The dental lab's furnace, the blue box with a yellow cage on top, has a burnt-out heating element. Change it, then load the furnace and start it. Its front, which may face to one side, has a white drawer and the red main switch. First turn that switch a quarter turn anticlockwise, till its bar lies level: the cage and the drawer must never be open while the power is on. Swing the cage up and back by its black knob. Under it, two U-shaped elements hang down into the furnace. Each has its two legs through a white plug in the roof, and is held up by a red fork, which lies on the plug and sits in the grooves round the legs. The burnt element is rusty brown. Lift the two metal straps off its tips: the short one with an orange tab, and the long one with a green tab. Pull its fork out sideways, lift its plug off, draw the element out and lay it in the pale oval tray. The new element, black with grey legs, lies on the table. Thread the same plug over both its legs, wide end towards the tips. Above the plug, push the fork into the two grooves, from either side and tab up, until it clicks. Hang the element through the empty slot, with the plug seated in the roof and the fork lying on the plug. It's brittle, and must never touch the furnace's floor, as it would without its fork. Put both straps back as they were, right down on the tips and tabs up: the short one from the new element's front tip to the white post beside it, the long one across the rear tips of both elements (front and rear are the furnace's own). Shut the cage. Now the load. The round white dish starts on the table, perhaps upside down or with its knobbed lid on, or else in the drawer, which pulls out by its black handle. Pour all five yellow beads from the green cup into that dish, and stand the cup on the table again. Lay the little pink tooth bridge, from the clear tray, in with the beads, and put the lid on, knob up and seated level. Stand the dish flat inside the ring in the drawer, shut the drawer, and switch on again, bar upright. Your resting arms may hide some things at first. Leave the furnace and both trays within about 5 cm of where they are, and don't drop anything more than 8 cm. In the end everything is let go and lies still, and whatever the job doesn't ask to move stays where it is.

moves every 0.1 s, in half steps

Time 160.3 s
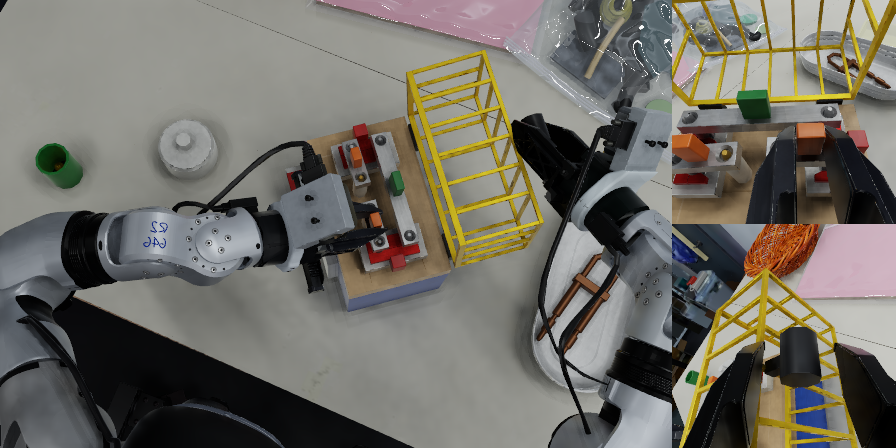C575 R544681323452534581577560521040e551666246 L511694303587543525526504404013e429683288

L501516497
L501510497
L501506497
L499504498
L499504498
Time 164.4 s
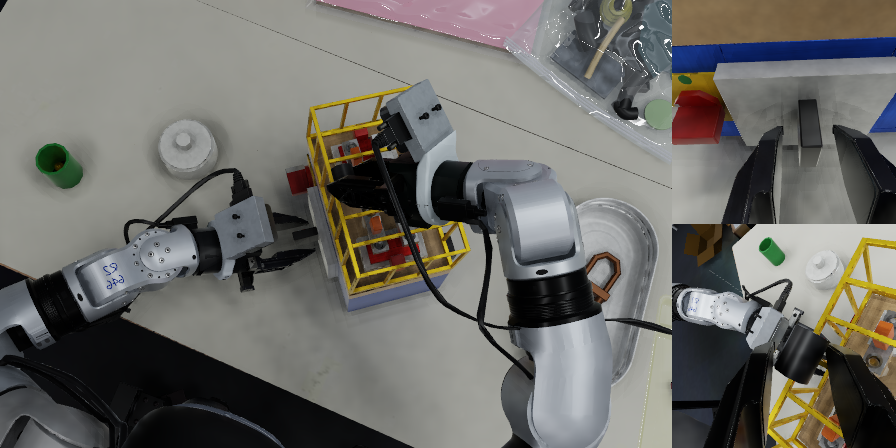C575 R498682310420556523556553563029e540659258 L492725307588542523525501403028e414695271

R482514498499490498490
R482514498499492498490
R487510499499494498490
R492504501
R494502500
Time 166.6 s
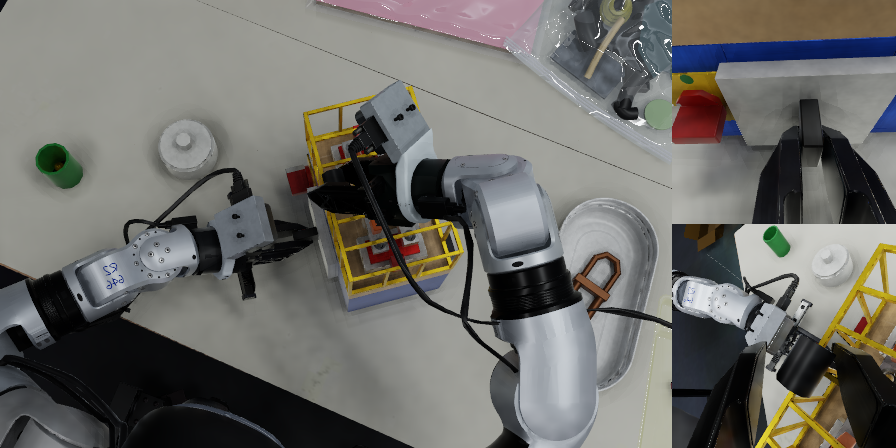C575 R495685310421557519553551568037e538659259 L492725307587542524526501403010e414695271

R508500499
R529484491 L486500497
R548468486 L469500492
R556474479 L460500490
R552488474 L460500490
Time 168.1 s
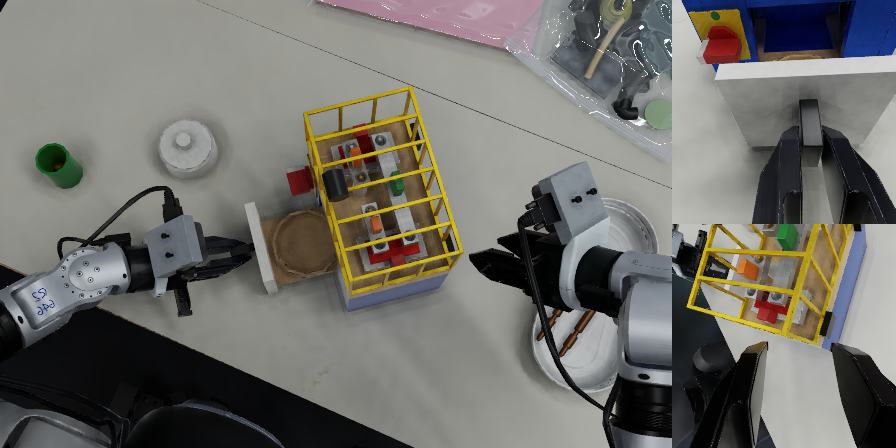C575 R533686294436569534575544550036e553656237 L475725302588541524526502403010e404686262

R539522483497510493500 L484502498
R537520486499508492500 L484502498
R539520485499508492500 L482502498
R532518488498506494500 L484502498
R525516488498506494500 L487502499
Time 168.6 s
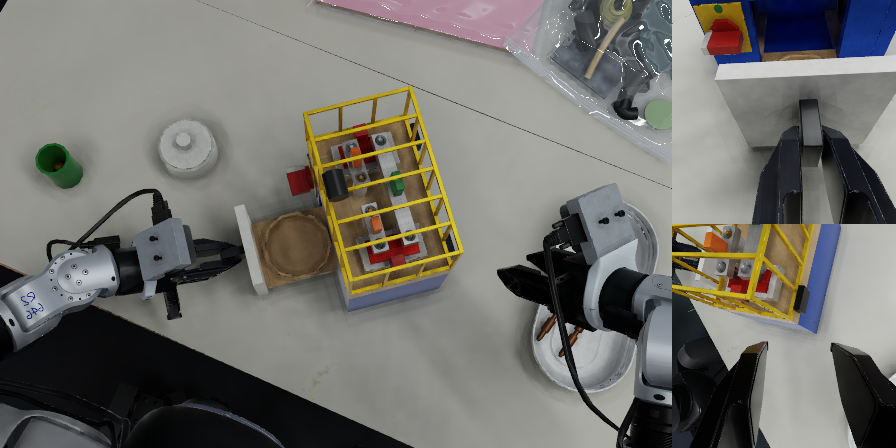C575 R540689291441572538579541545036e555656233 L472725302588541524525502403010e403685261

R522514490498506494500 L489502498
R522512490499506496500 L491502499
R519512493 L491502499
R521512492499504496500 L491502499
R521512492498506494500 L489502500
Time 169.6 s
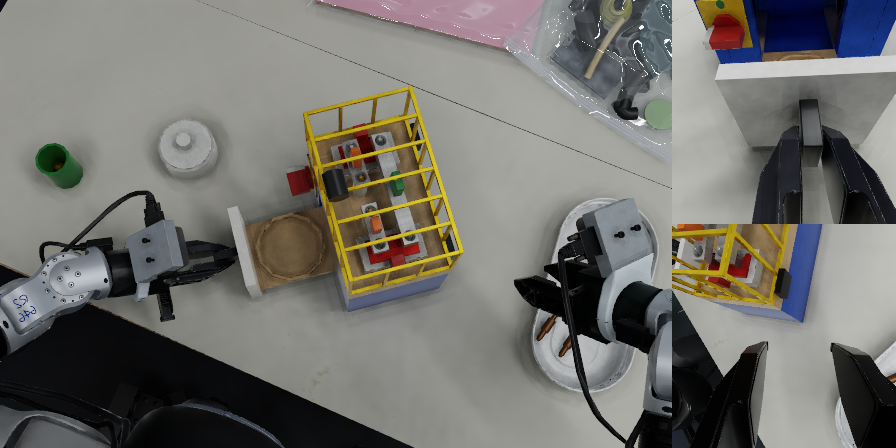C575 R545692289445574539582538542036e555657231 L470725301588541524526502403010e402684260

R505504496 L496502501
R506504498 L496502501
L496502500
L496502500
L496502501
L496502501
L496502500
L496502500
R524514489499506496500 L496502501499498503524
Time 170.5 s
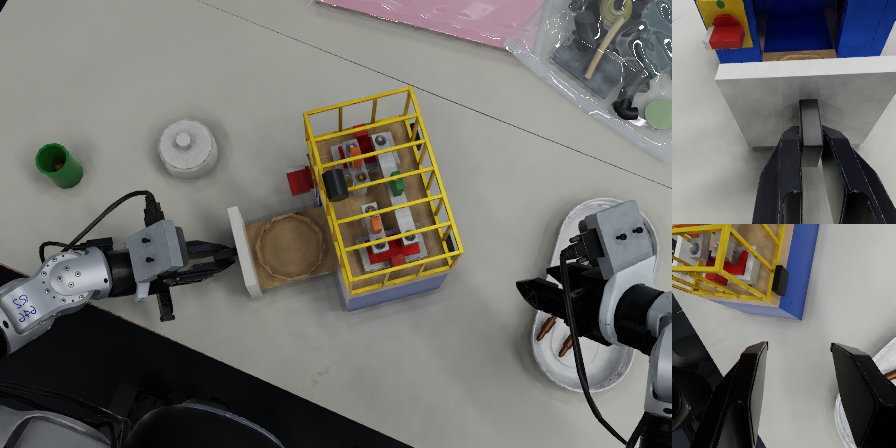C575 R546693289446574539583538541036e556657230 L470725301588541524526502403013e402684260

R550528479499512492500 L496502501499498503524
R564536471498516488500 L497504499498498501515
R568538472499516487500
R568540472499516487500
R568540472499516485500
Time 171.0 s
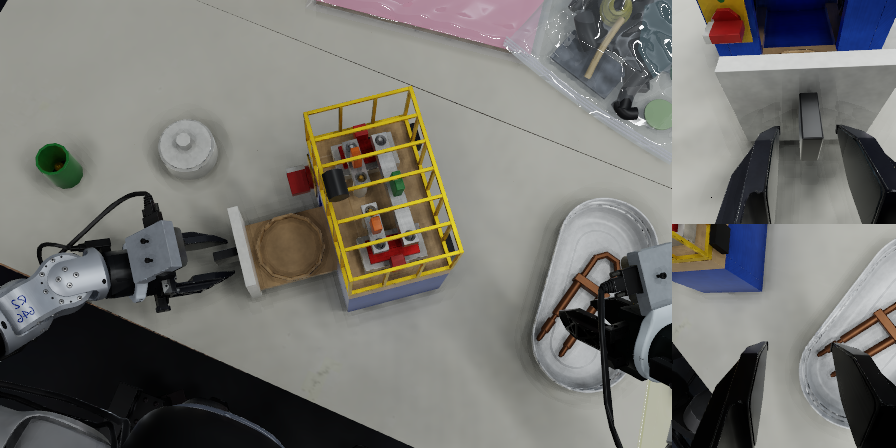C575 R559701282456579543589533531036e557659225 L469725301587542524526502403032e401683260

R568540472499518485500 L482490498
R568542470501518485500 L464480496
R570542469501520485500 L451474495498500501500
R566540471501520485500 L457474527498500505500
R564538471501520485500 L462480557498498511500
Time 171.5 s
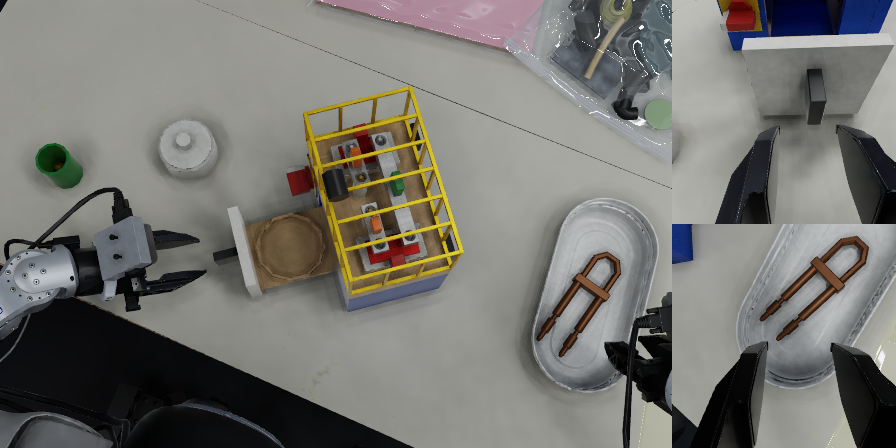C575 R573711275472584546596522518036e557661221 L461722302586545524526501403032e400676260

R563540468499520485500 L460488575498494516500
R547526478500514489500 L466500551495494515500
R546526476499516487500 L469502554491492516500
R551534470499518485500 L471502565489490521500
R555540464497520486500 L467504575486488525500
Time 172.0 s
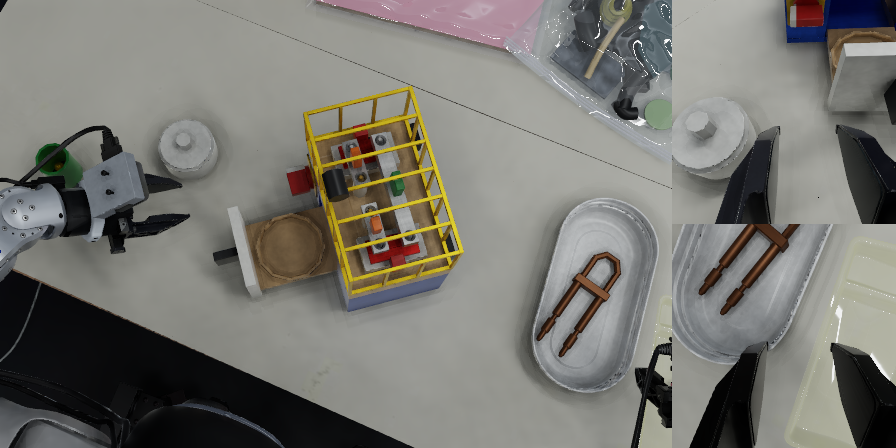C575 R584719269486587547599513506036e557663219 L457719317580555526530502405032e403676266

R546528474499518487500 L469512554486488520500
R536522478500516489500 L470514544490490519500
R530522478498514490500 L473512540494494517500
R530518478498512490500 L477504541496496517500
R529516480499512492500 L477506535497496514500
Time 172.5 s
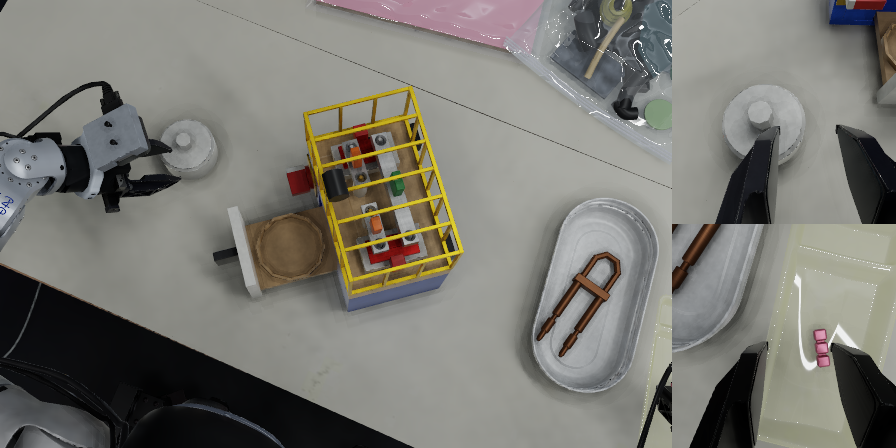C575 R590724265497588548600505498036e557665218 L453720327572564526534500406032e407678272

R521514483498510494500 L478506528496496512500
R520512484498510494500 L483504524497496510500
R517510483498508494500 L485500523499496509500
R515512484499508496500 L486500520501496508500
R516510485499506496500 L488500519501496508500
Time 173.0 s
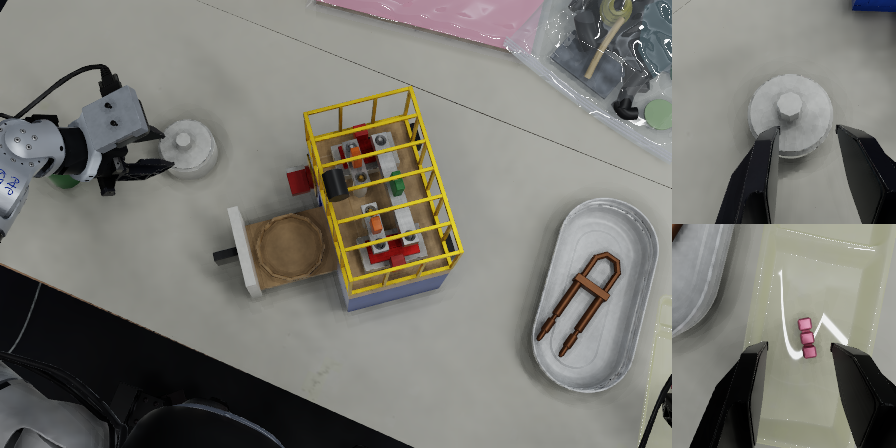C575 R593727263501588548600502494036e557666218 L451721331568568526535500406032e409678275

R516510485497508497500 L490498519500498506500
R514508486497506497500 L491496516
R510506488497506499500 L492498512
R508504488 L494498507
R506504489 L498496505
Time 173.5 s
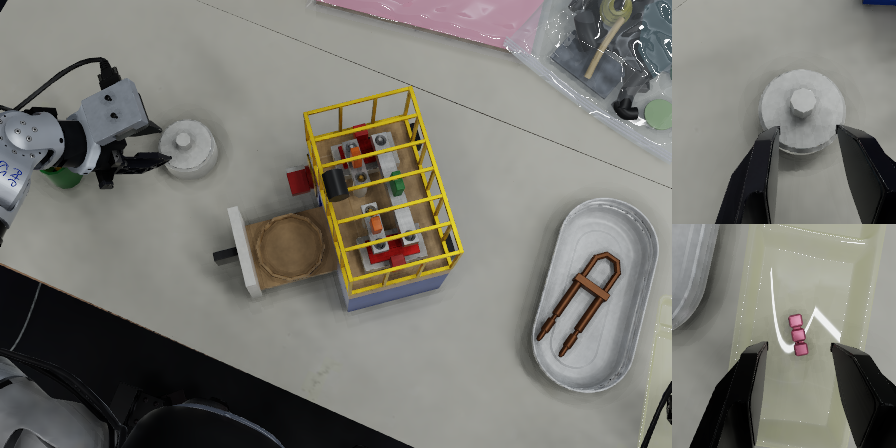C575 R594727262503588547600501492036e557667218 L450722333567570526536500407032e410679277

R505504490 L498494505
R505504490 L498494505
R504502494 L497496503
R504500494 L497496503
R503498497 L499496503
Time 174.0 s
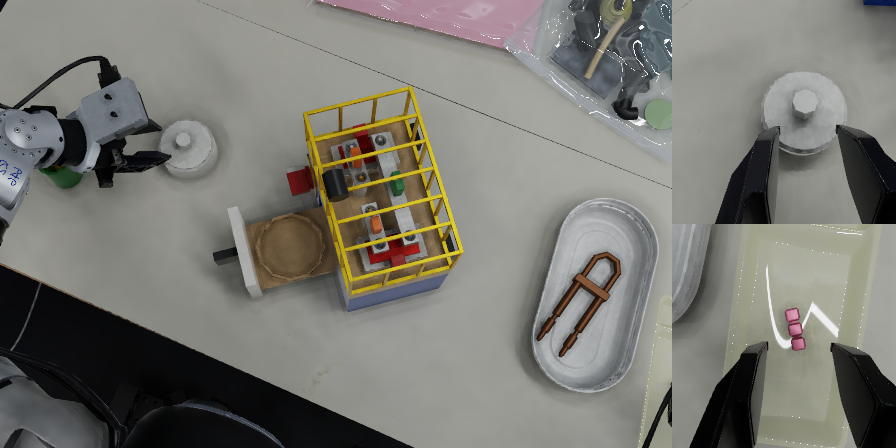C575 R595728261504588547600501490036e557667218 L450721333566570526536501407032e410679277

hold
hold
hold
R500510504499490498490 L505508502
R498520507499482498490 L512514504
R503522507499480498495 L515518505
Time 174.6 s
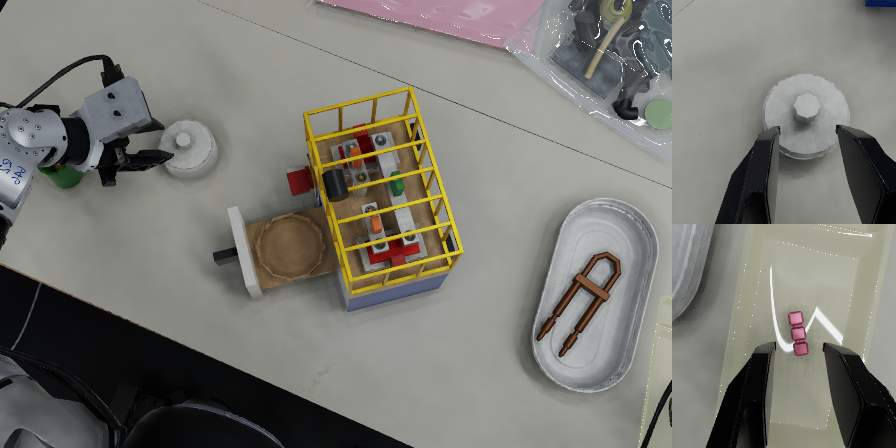C575 R594730262501588547600501496027e557669219 L451722334566570526535501407032e411679277

R504518505499488498500 L514518503
R506514504499494498500 L512516504
R503512507 L512514504
R501514508 L512514504
R502512510499496498500 L512516504
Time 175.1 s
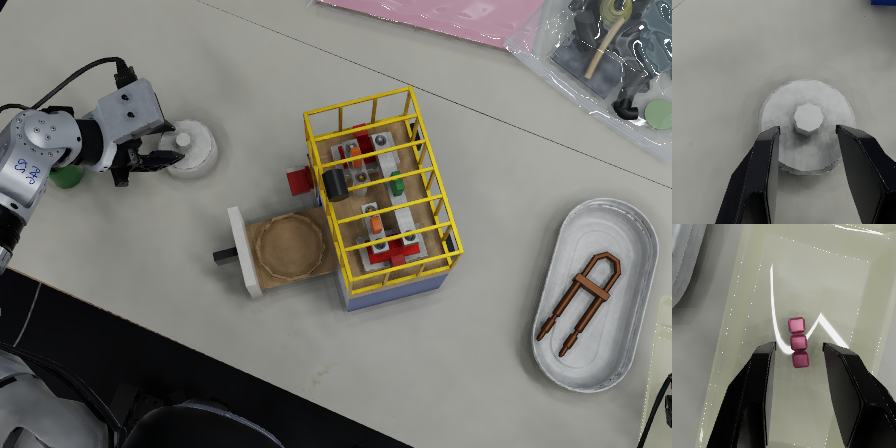C575 R595733263500588547600501499027e557673222 L453725335566570526536501407032e413681279

R502510506 L510512503
R503504503 L507508502
L504502500
R499502503 L504502500
R497502503 L504502500
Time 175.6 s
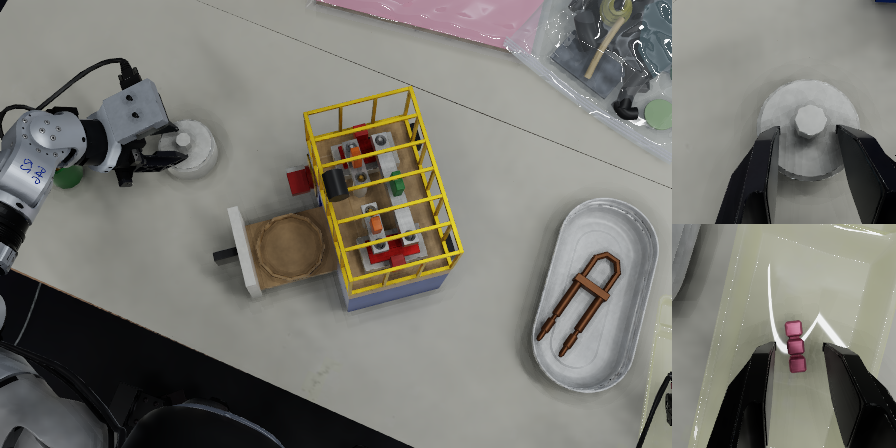C575 R595734264500588547600500500027e557674224 L454726335566571526536501407032e414682279

R497502503 L504500500
L504500499
hold
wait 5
R500500500500500500473 L500502500498500501467
R500500500500500500473 L500502500498500501467
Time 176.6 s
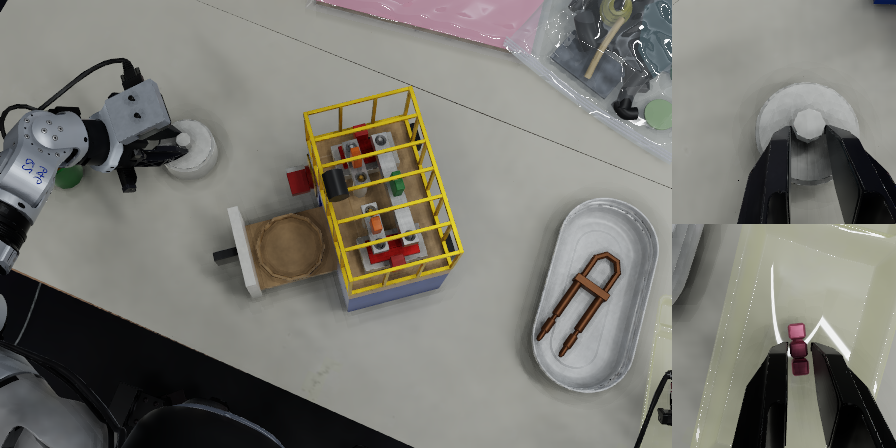C575 R595734264499588547600500501011e557674224 L455726335566570526535501406017e414682279

R500500500500500500487 L500500500498498501481
R500500500500500500491 L498500501500498500484
R500500500500500500491 L499500498498500501484
R500500500500500500491 L497500499500500500484
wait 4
R498472501 L496476495500498500490
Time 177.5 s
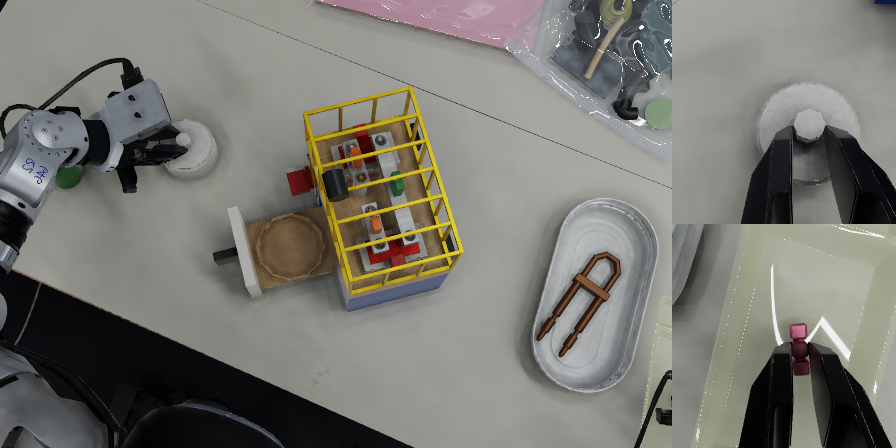C575 R595734264499588547600500501009e557673224 L454726335566571526536501407016e413682278

R498444501 L492452490502496499490
R481444505500490504491 L480460469502494495490
R464462512499482509491 L470480449502496489490
R452472514498478511491 L466490440505496485490
R469480508498486507491 L489480466510500486490
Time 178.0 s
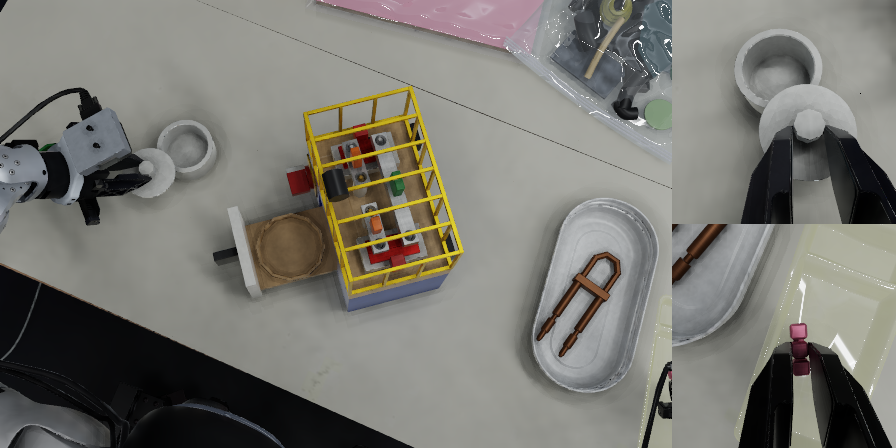C575 R590724267492588547599503510009e557667221 L445724326564572528540500409016e405675270

R467486508498484507491 L486486475509504490490
R459486511499480509491 L473500474506506493490
R453482516499476509491 L448518460502506499490
R467486508498482507491 L467506476
R455488511497478508491 L470514484504502500490
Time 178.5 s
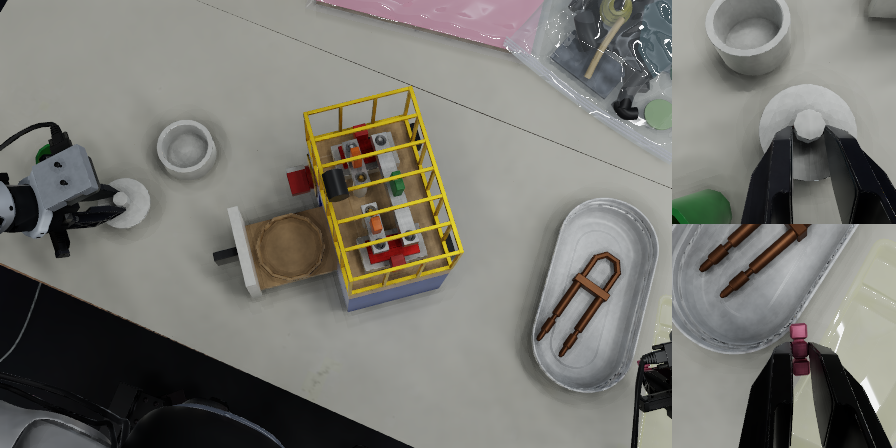C575 R581721269480588544596510524009e557664221 L438726317566570527537500407016e401671265

R439486515495472508491 L469528480501502504490
R444488515497476508491 L467532481
R440494510494476507491 L481530488
R435496508494476507491 L492528497
R433494509494474507491 L495528498
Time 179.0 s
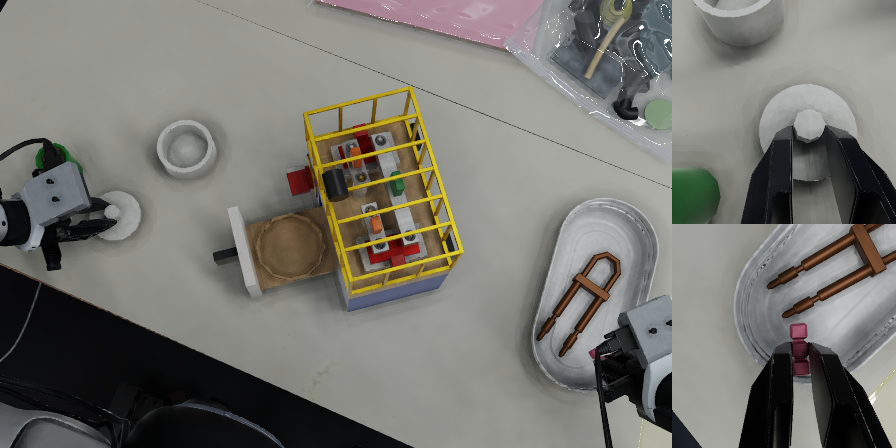C575 R567720272466588534588517544009e557662221 L434732315566570527536502407016e401674263

R442498505496478506491 L493518498
R454500503497484503491 L493510498
R458500501499486503491 L495504498
R467498502498490501491 L497504499
R474496504501492502491 L497504499
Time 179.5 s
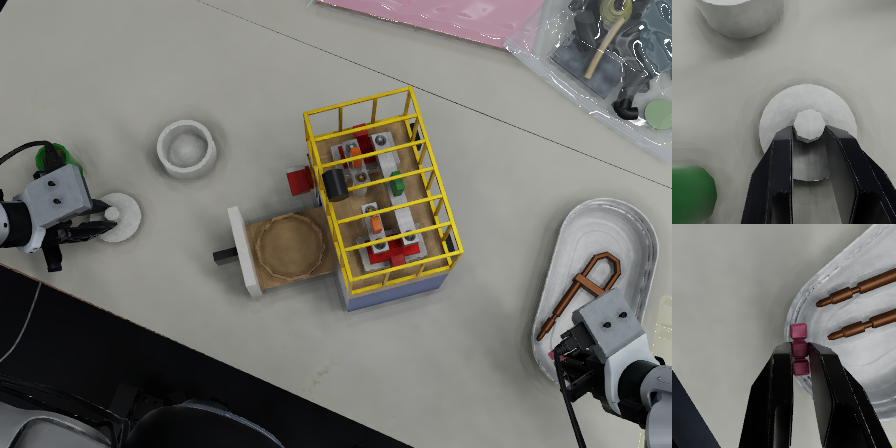C575 R557721272461588527582521553009e557662221 L434733315565571527536502407016e401676263

R478496504501494502491 L497504499
R480496503501494502491 L497502499
R482496503
R482496505502494499491
R482496505503494501491
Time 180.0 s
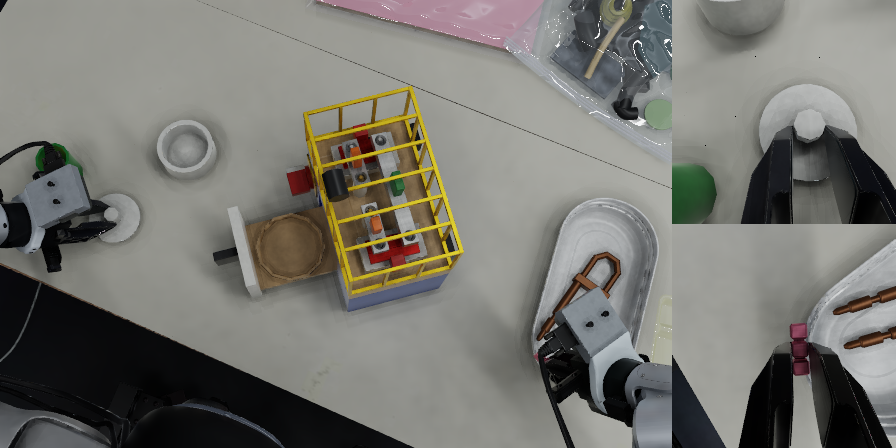C575 R554721272460588525581521555009e557662221 L433733315565571527536502407016e401676263

R487494505
R491494505
R496494506
R498494505
R498494505
R498494505
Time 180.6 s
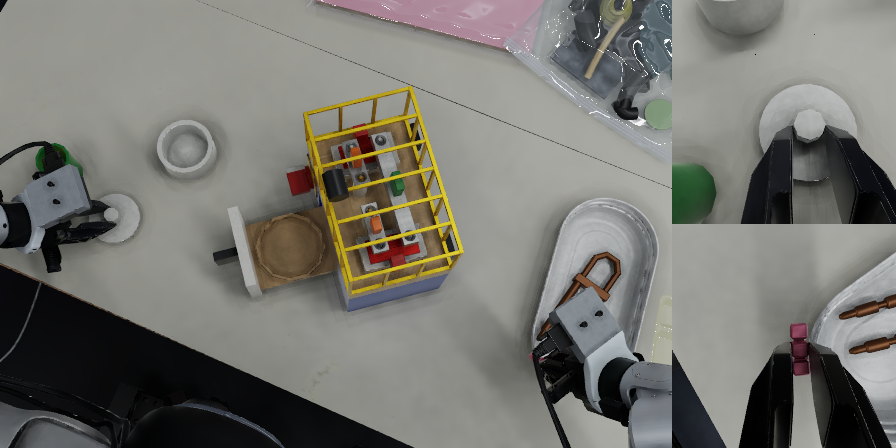C575 R553721272459588524579521557009e557662221 L433733315565571526536502407016e401676263

R498494505
R500496504
hold
hold
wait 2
R469504492498496501491 L500500500500500500540
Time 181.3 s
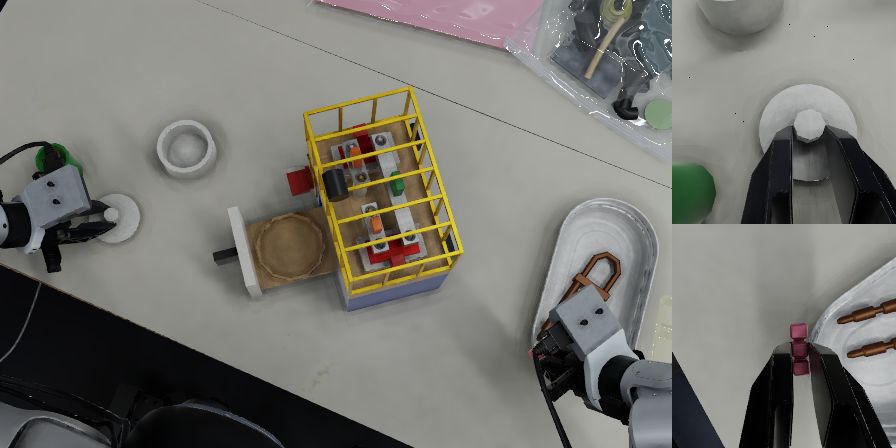C575 R552720272459588525579521557009e557661221 L433733315565571527536502407020e401676263

R441508486497492503491 L500500500500500500540
R417512480496488506491 L500500500500500500531
R443510485497490503491 L500500500500500500511
R443506490499490503491
R435506493501488504491
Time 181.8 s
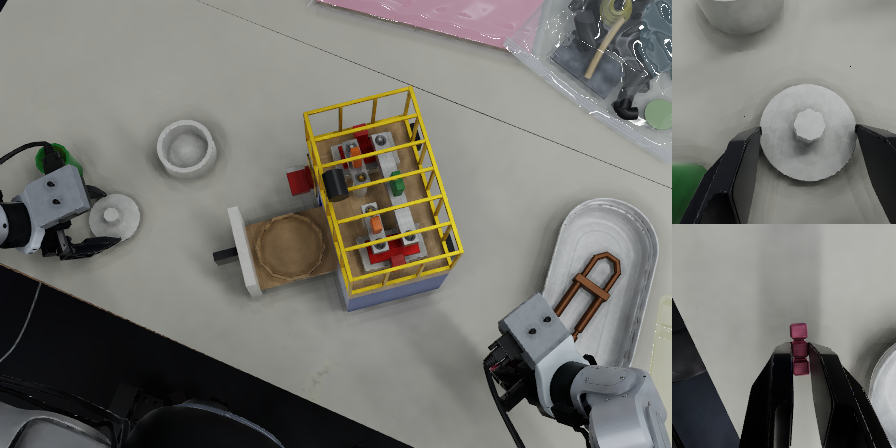C575 R539722270455587521575523563009e557661220 L433733315565571527536502407054e401676263

R417506489502484506491
R441506491501488504491
R438504494503488503491 L489488494
R430504497505484502491 L477476490499498498500
R412504495506480504491 L470464490
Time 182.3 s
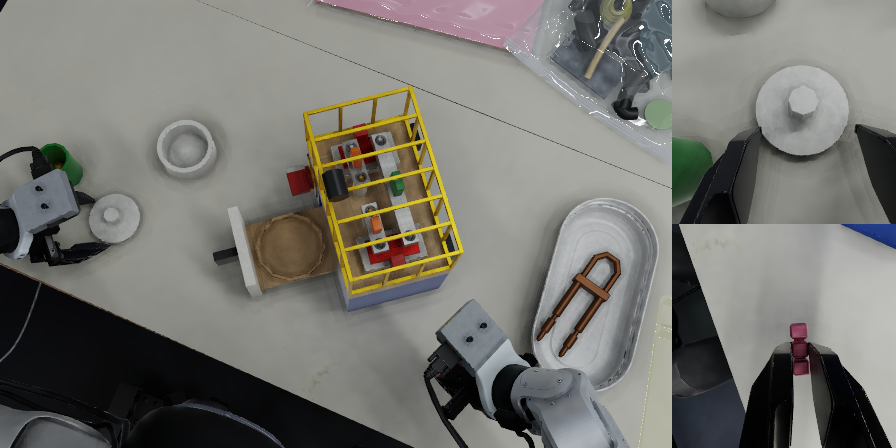C575 R526723269452585520568523570009e557662221 L430733313564572526537500407054e401674262

R440502495505486502491 L485468499505498496500
R442498499507486502491 L491478504509492490500
R432498502508484499491 L491484505512484487500
R415498501508480499491 L488484507515480484500
R441500497506486500491 L492486507511486489500
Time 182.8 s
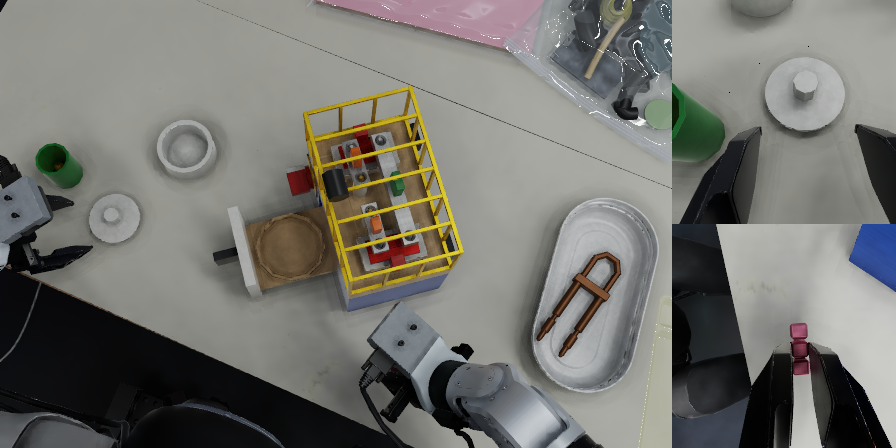C575 R509722269448583518558519579009e557666228 L426729311566566535546501411054e399670259

R444500498506486498491 L494484513513486489500
R435500503509482495491 L491486510513482489500
R417500502510478494491 L488486509514478486500
R449502500506486493491e482530548 L493488509511484489500
R449506502505486492491e472532556 L494486511511484489500
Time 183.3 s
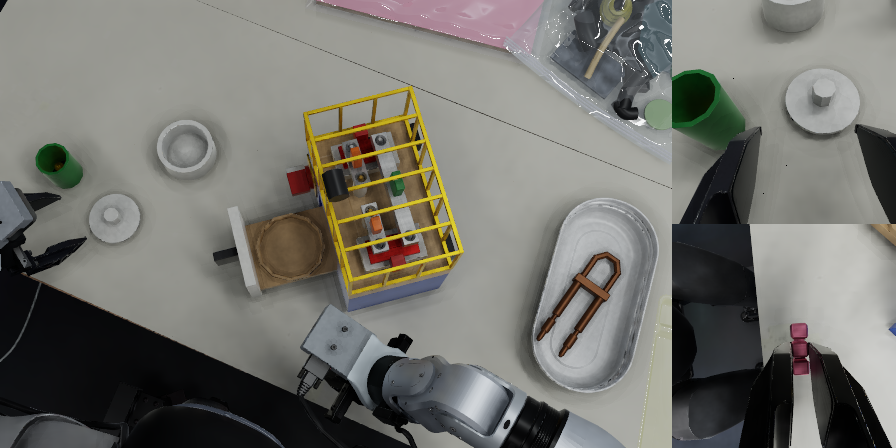C575 R495722270448584517548512587009e553672240 L423726313566557549557504418054e398671256

R440506510508482486491 L491486510513482489500
R423508512509478484491 L488486509512478487500
R455510506504488488491 L493488509511486489500
R463520514501488487491 L494488511511486489500
R456524530503484486491 L490488512511482489500
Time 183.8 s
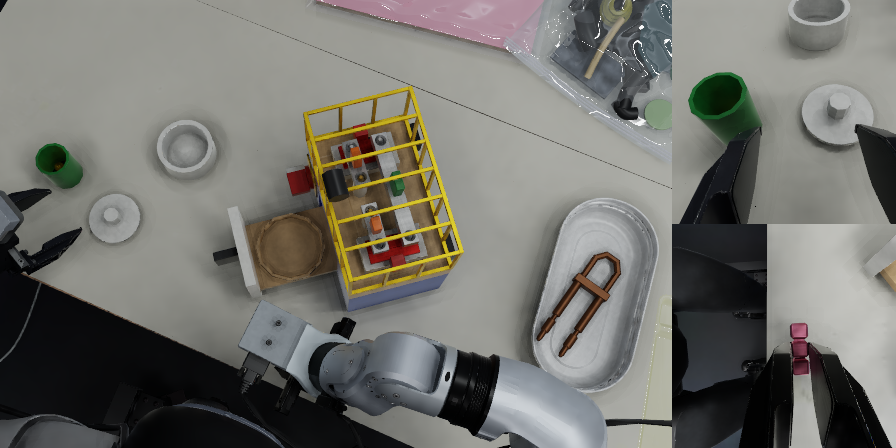C575 R481724273452587514537505593009e543676253 L421724315563548561567505426054e398672253

R443528541505478485491 L485486512512478487500
R470524533504488488491 L490490508507484491500
R487530533503490492491 L491488510511482489500
R491532531503490497491 L489488511511482489500
R488532535506488498491 L490486512513480489500
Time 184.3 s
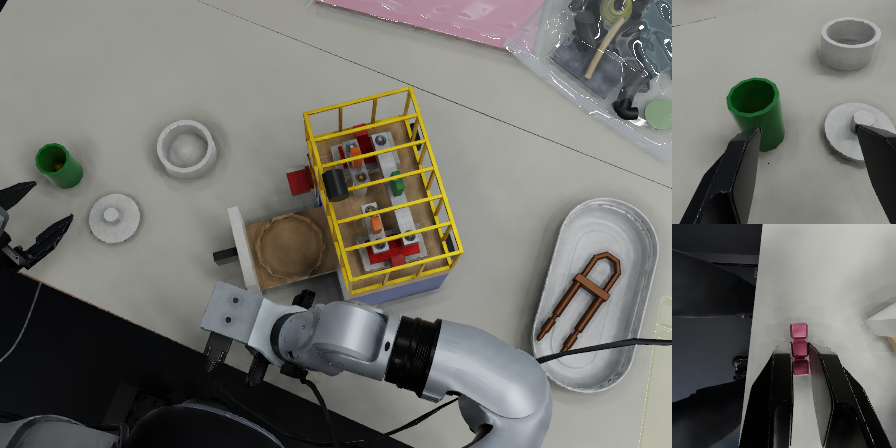C575 R474730279455589509528504596009e534678261 L419722317557537573578505437054e397675251

R490522525506492498491 L492492507508486493500
R495522515506494498491 L491490510511484489500
R496522506 L487490511513480489500
R497522503 L486490514513478489500
R496514500 L490494508506486493500
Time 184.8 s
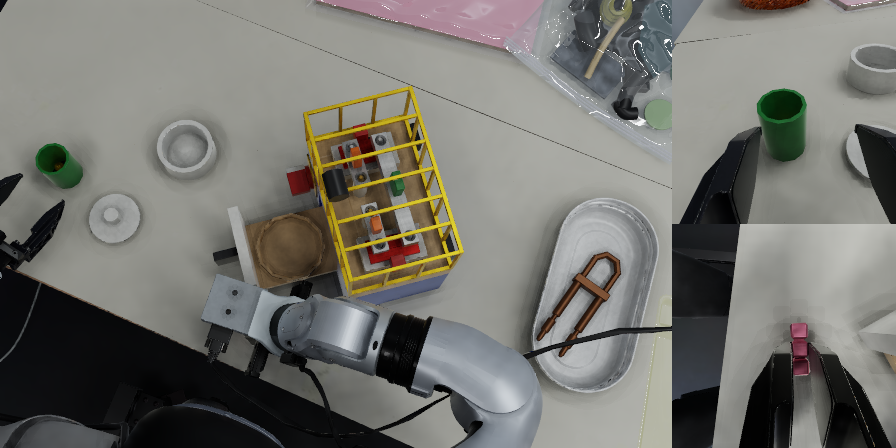C575 R474734282455589510526503596009e532679261 L416720320548527583586503449054e398678248

R496506500 L494496507506490493500
R496502500 L490496508508488493500
R496502500 L487494511510484492500
R496502500 L486498509509482495500
R495502498 L491500505507488495500
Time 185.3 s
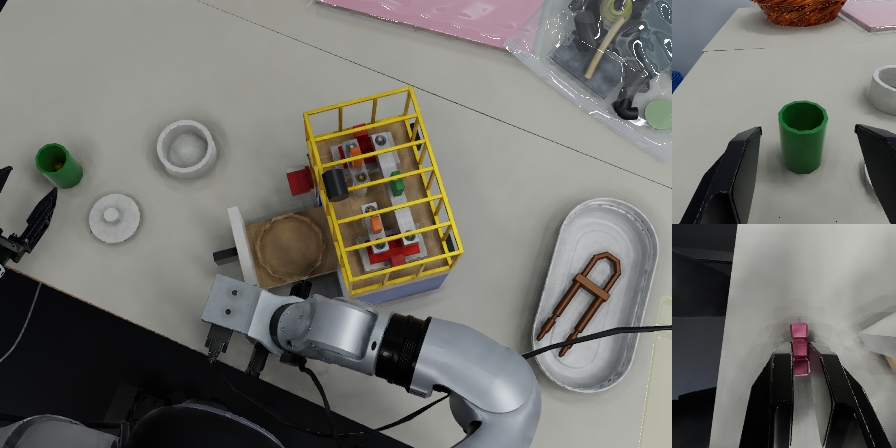C575 R473735282455589510526502597009e532680261 L414718322540519590591501459054e398681247

R495500498 L496500501504496499500
hold
L503502497
L504502499
L504502499
L503502497
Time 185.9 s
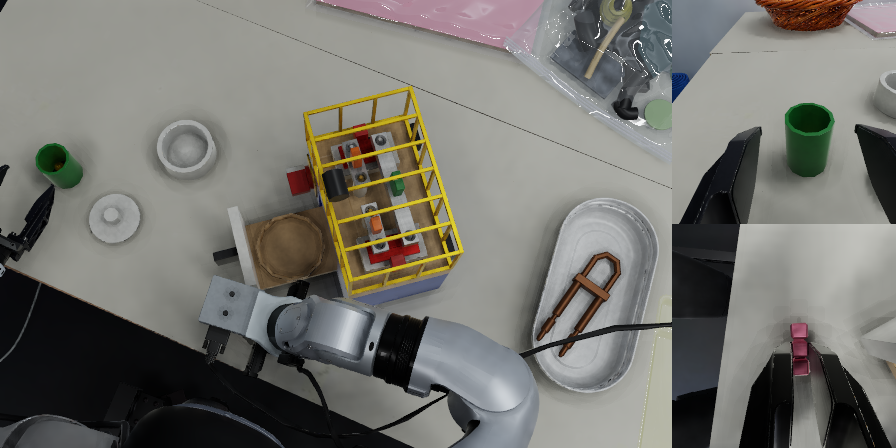C575 R473735282455589510525501597009e531680261 L413718323539517591592500461054e398682247

hold
hold
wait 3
R502500499500502500517 L503524503
R502500499500502500517 L507546508
R501500502500500500512 L508552514
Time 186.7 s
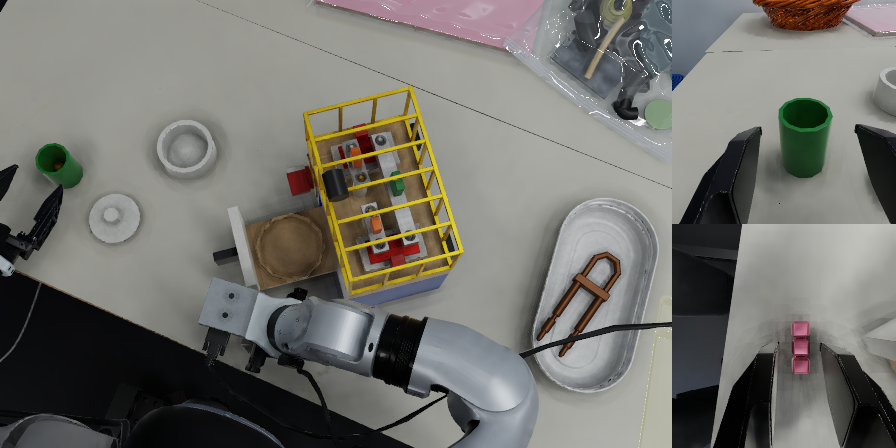C575 R473735281456589510524501597023e531680261 L414721324539515591592500460054e400686248

L506550517
R511480500 L509536524
R518462497 L510524526
R513464495 L506514517
R509474484501500504500 L502512512
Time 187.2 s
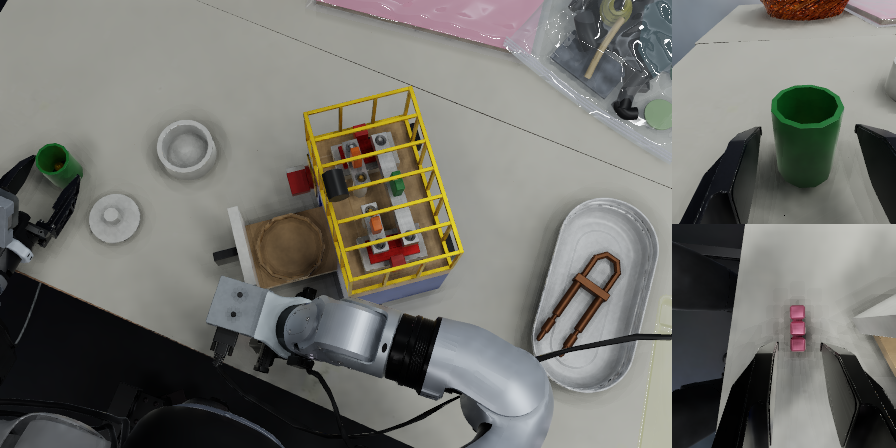C575 R476731281456589510525501597024e534677260 L417727329539517590592501460054e403693252

R511482479504502505500 L504508511
R512484474504502505500 L505506513
R508488476504500505500 L505506509
R506490481 L503506507
R507490485 L503506507
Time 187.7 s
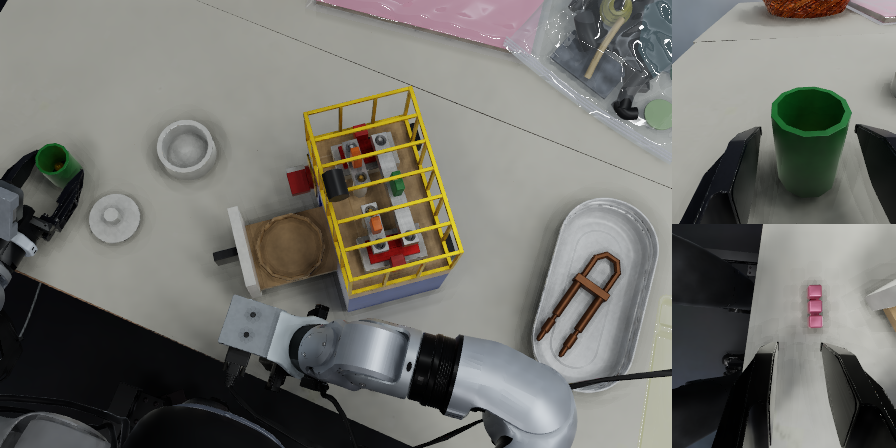C575 R479729276454588513526499597024e539677257 L418728331539517590592501460054e404694254

R505490485501500504500 L503504507
R507492485 L505504507
R507494485501500504500 L505504507
R503494490 L504502505
R500496496 L501502504
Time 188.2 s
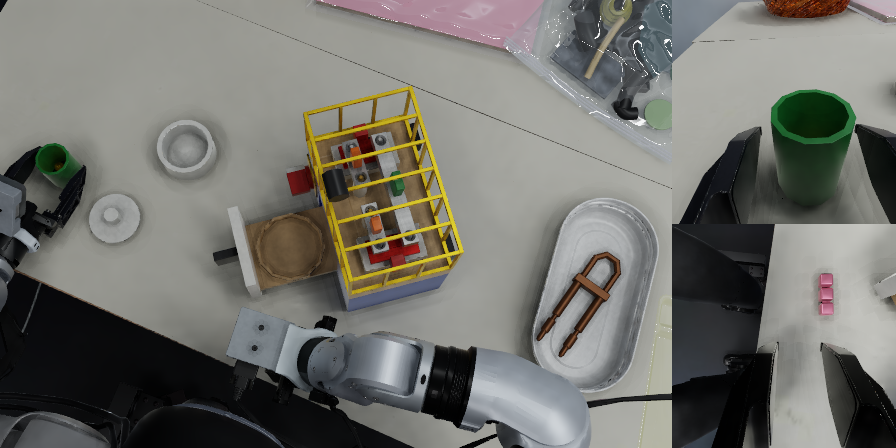C575 R480727274453587514526498597024e541677255 L418728332539517590592501460054e405694254

R497496499
hold
hold
hold
hold
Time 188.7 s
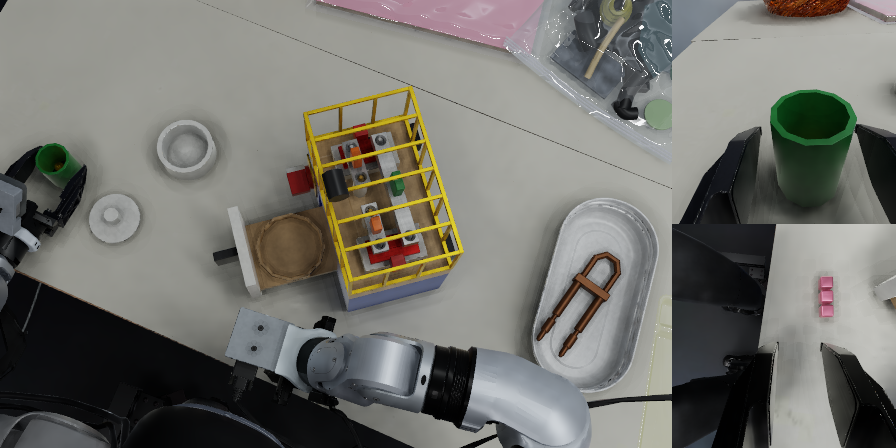C575 R480727274453587514526498597024e542677255 L418728332539518590592501460054e405694255

hold
hold
R526496490502506506500 L500500500500498500460
R554490479506512510500 L500500500500498500460
R557488476507512512500 L502500499500500500460
R551484483510510515500 L502500499500500500463
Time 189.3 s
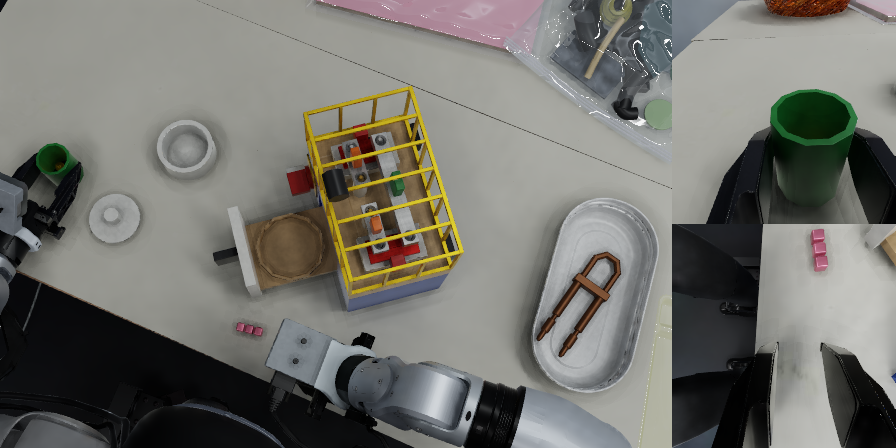C575 R490726270450584520535499594024e551675244 L418728332539518590592501460037e405694255

R558486491509514518500 L500500500500500500463
R554490496508514514500 L500500500500500500463
R549484494508512516500
R557482491507514519500
R559484492506514515500
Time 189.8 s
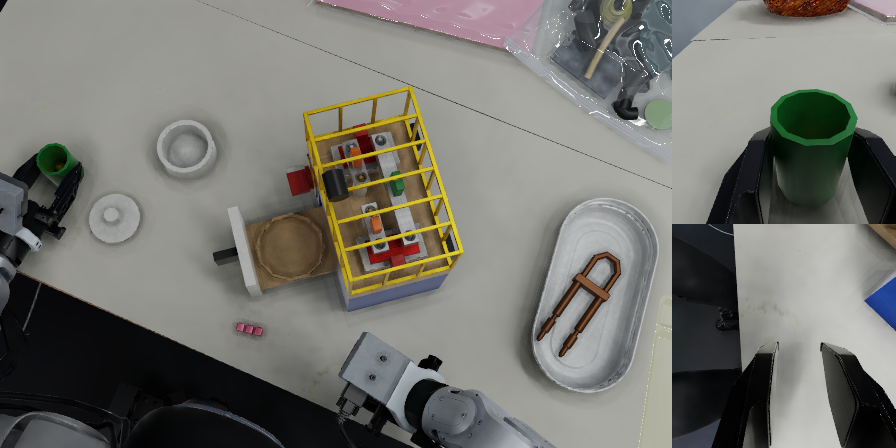C575 R505724268445578531549500587024e557668225 L418728332539518590592501460037e405694255

R526488501506504510500 L503476501501500502490
R505494502504500505500 L504452500501500504490
L524456506506502517490
R503504497 L540466515512502525490
R504504499 L549480516514506536490
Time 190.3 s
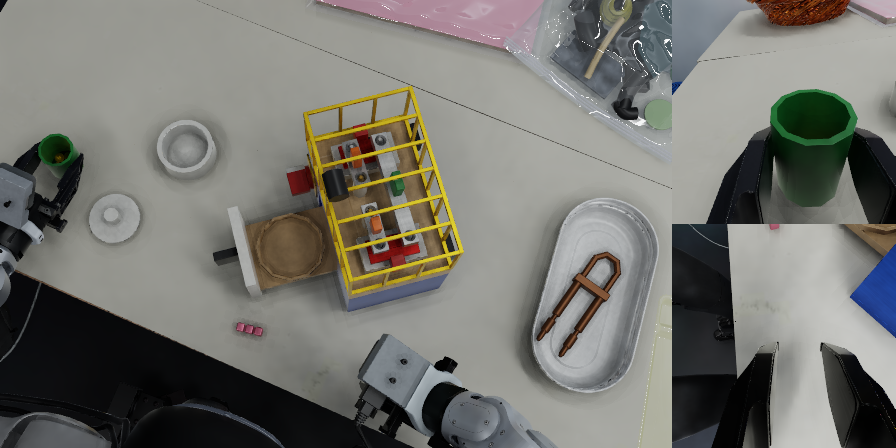C575 R507722269442574533550500587024e557666221 L422722333537520591591513460037e402688255

R504506499 L552486512512506538490
R504504499 L552488512515506539490
R503504497 L551492510515506539490
R501502497 L533494507512504525490
L528496506511504524490
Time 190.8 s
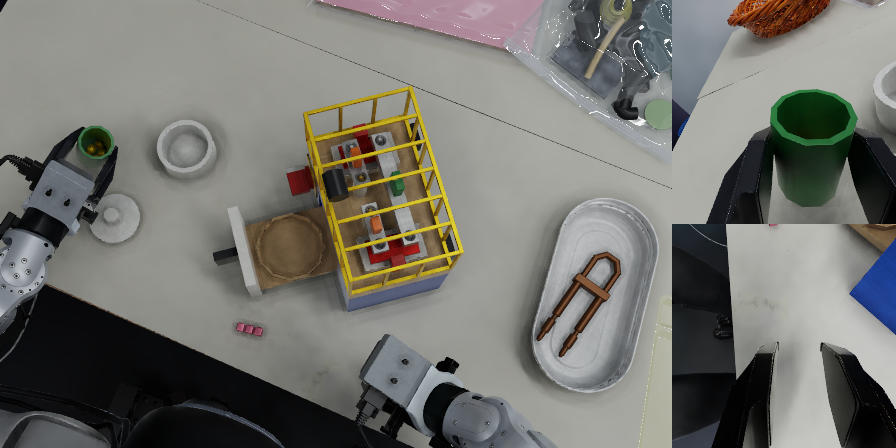C575 R507723269443575533550500587024e557666221 L431721335536521591583538459037e402686258

L526496507510502522490
L530494506509504524490
L519496504506502517490
L515494505508502514490
L515494507508502514490
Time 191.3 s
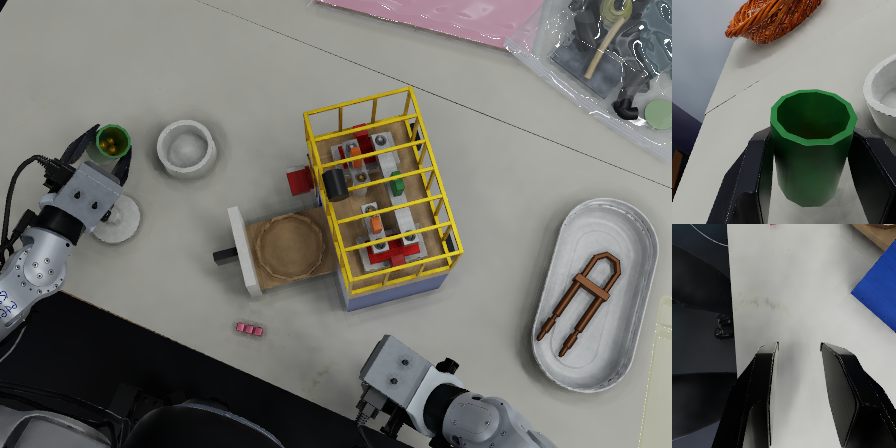C575 R507723269443575533550500587024e557666221 L435721336534521592575552460037e402686260

L520494507508502514490
L521496505506502515490
L519494506508502516490
L514496503506502510490
L508494503504502505490
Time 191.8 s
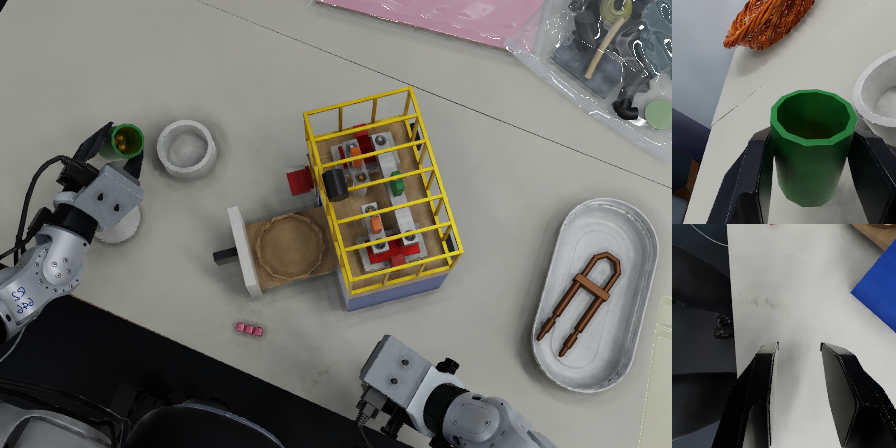C575 R507723269443575533550500587024e557666221 L438721336533522592569561461037e403686262

L505494502
L506492504
L504492505
L504492505
L503494503
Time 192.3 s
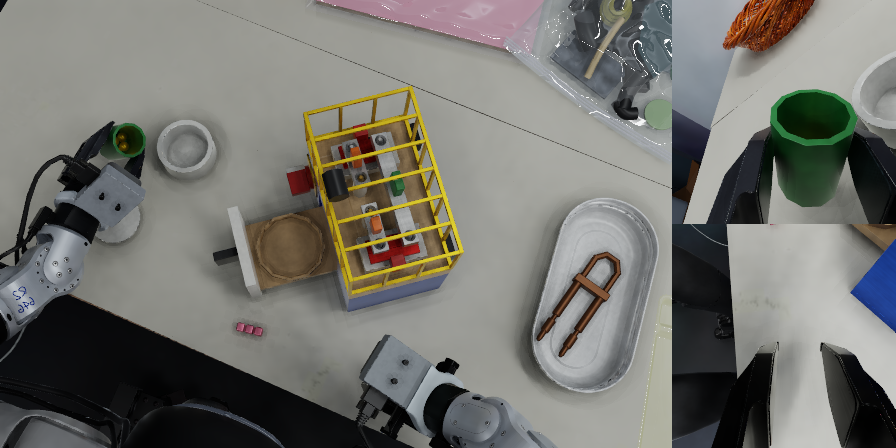C575 R507723269443575533550500587024e557666221 L439721336534522592569561461037e403686262

L501494502
L501496502
L501496502
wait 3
L510498505506500515490
L521498509511502528490
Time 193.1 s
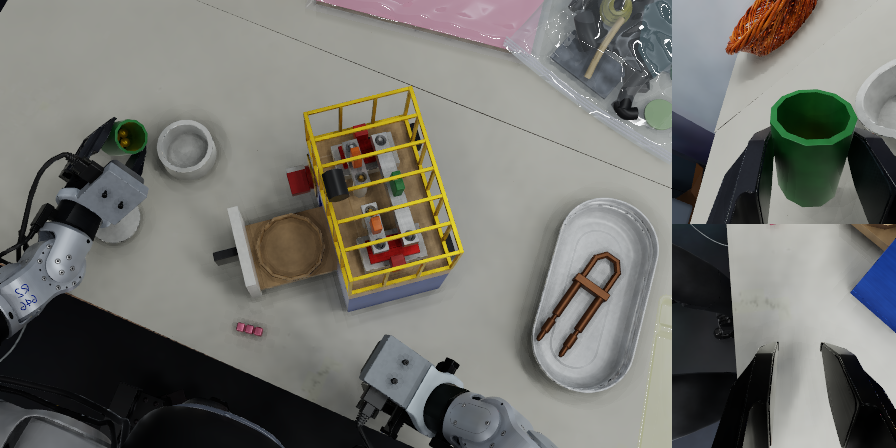C575 R507723269443575533550500587024e557666221 L439720337534520592568563461037e403686262

L524500512512504538490
L523504515512502543490
L519508516512502543490
L517508517512502543490
L511510511512502543490
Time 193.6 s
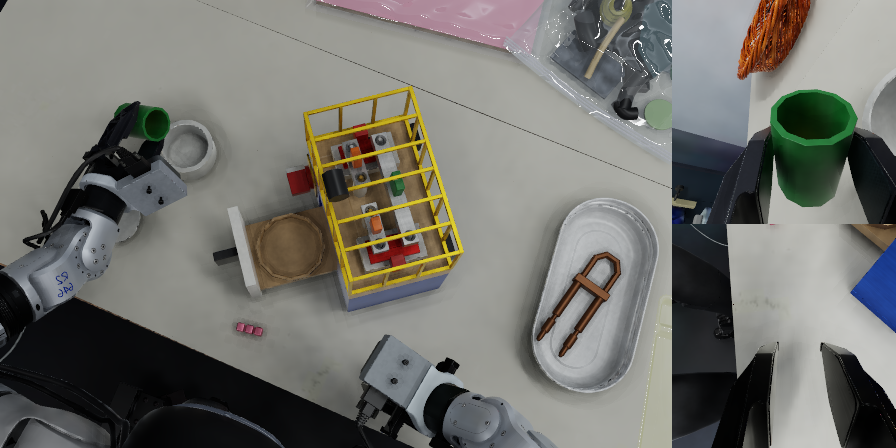C575 R507723269443575533550500587024e557666221 L445719341531520593545583467037e406687267

L507510506512504543490
L506510500512506543490
L506508500511508541490
L506506500511508541490
L504504499512508543490
